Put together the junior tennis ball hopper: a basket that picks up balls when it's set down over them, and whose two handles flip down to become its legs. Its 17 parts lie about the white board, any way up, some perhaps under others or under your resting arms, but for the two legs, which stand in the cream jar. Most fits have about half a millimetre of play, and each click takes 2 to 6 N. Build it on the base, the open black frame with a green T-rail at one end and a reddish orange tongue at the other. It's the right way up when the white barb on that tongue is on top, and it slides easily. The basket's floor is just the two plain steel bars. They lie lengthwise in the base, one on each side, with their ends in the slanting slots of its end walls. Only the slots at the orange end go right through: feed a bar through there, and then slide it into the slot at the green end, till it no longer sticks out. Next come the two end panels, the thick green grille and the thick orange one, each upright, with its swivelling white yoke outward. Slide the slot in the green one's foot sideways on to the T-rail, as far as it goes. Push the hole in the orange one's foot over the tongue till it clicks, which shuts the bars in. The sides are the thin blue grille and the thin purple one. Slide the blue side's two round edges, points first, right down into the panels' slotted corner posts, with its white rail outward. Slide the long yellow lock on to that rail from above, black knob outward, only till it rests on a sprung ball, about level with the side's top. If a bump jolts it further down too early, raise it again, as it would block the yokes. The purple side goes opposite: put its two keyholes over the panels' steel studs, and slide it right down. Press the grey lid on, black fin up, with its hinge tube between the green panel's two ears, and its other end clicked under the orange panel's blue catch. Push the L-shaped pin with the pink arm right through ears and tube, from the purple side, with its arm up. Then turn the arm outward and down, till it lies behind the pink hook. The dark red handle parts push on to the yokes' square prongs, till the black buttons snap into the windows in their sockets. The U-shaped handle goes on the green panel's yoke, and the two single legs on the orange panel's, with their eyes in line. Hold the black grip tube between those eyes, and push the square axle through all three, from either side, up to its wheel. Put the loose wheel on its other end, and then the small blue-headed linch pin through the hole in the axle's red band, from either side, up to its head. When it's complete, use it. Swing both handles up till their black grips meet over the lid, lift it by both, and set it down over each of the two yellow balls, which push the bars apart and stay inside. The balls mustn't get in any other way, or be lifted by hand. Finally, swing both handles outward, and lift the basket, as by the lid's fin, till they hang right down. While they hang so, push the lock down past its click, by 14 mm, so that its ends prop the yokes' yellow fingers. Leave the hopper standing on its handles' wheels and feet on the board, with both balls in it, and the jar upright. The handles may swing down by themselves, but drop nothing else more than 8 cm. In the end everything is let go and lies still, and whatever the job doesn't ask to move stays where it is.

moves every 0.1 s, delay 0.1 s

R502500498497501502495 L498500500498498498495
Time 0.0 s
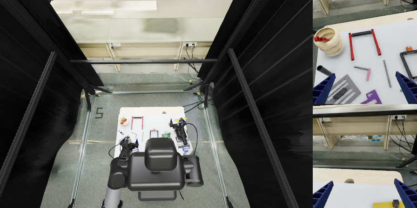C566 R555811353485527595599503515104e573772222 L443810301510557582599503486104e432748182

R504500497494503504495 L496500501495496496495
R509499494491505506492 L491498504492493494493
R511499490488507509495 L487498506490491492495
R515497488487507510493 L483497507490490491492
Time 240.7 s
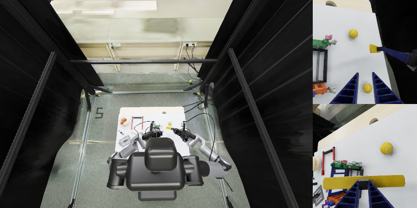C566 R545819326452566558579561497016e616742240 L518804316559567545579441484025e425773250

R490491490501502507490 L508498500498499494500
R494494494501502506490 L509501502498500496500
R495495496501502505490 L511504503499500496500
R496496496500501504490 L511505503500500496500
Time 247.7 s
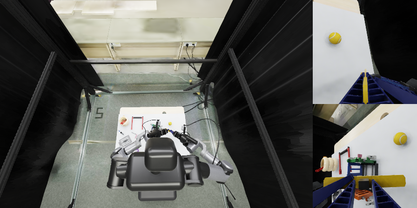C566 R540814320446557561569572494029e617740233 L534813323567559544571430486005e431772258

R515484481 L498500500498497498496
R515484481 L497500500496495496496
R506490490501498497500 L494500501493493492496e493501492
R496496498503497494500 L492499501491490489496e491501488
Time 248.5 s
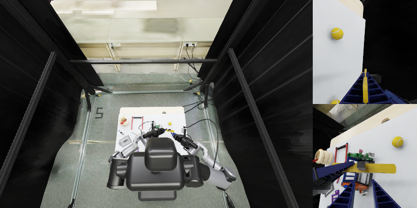C566 R541807314450560563580559507029e615739223 L529813324570553548554417513005e427773250

R464490507509492487500 L480501502491489490496
R462489507509492488500 L480502502491489490496
R476493504505495493500 L487500502494494494496
R475493503505495493500 L486501501494494494496
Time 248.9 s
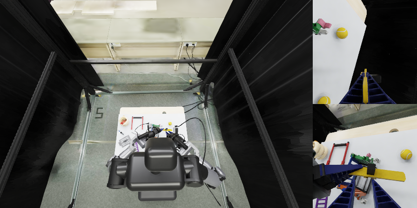C566 R529804316455561566588542521029e606752224 L522813324570548552538413529005e424773243

R470493506508493488500 L482499503492491490496
R474493503505494493500 L486502501494493494496
R477495503505494492500 L485502502494493494496
R473494505508493487500 L482500502492491490496
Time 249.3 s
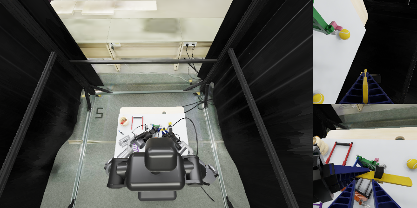C566 R520802317457560567590530531029e598761228 L516813325570546555526412540005e421772240

R469493504509492487500e470521513 L477502503491489490496
R474495503509491487500 L478503502490489490496
R481502506506493490500 L479502502490489489496
R485506509503496494500 L481501502491490491496
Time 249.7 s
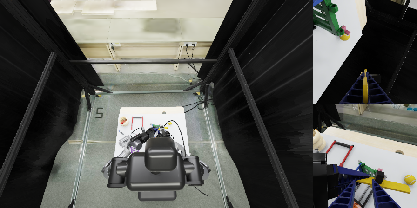C566 R509800319462558572590505543029e587769233 L508813326568541560503416555005e418771234

R492506507502498496500 L488502500494494495496e501499489
R495505506 L491500501495494494496
R496505506 L491500501494493493496
R496505506 L490501501494493494496
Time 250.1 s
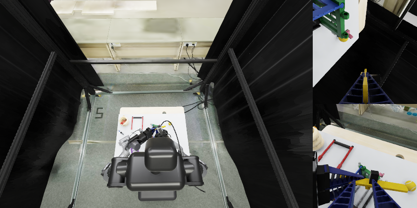C566 R506802322463558572589500545029e583770236 L503813326566540564488422561005e417771230

R497503504 L494501500496496496496
R498501502 L495500500497496495496
L494500500495495494496
L494503499494494495496
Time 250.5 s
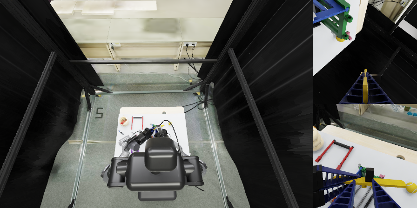C566 R505803323463558572589500546029e583771238 L501813327565538566479426564005e418770227

L495501501495495495496
L496500500496495495496
L495500501496495495496
L497501499497497497496
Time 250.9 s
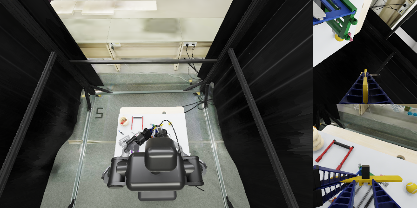C566 R505803323463558572589500546029e583771238 L498813326563538568467434567005e419771224

hold
hold
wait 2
R500502502
R499503504
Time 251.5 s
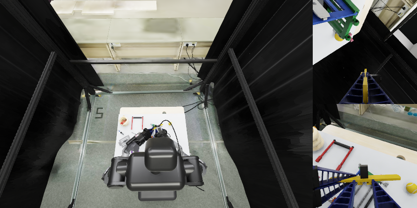C566 R505803323463558572589500546029e583771238 L498814326562538569464436568005e420771223

R498504505
R498505505
R499504503
R499503503
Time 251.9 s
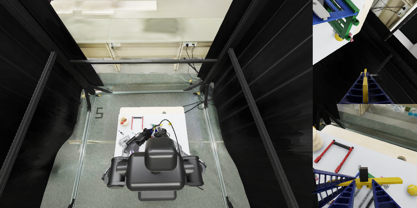C566 R504804325463558572589500546029e582771239 L498814326562538569464436568005e420771223

R498504505
R499503504501500501500
R499503504
R500505504
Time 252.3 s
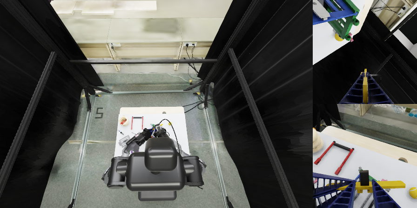C566 R503806327462557573589500547029e581771240 L498814326562538569464436568005e420771223

R500504504
R498503504
R498504505
R498503504
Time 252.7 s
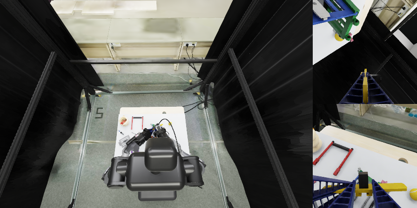C566 R503807329462557573589500546029e580772241 L498814326562538569464436568005e420771223

R499503504
R498504504
R498503504
R499502503
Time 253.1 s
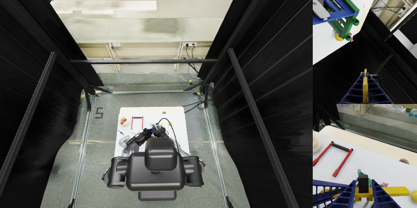C566 R502809330462557573589500546029e580772242 L498814326562538569464436568005e420771223

R500501502
hold
hold
hold
